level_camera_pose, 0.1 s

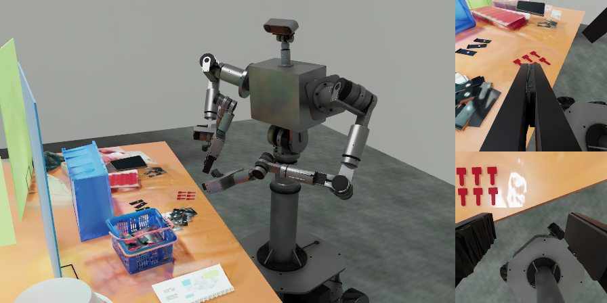R -92 746 1850, -39 92 0, 0 0 100, 72. L -85 751 1655, -66 44 60, 66 -3 75, 0. Base. Camera 840, 0 34 94, 100 0 0
R477686712461592500500500600072 L479688664434544560566497575000 B500500500

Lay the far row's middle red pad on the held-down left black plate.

B509497504
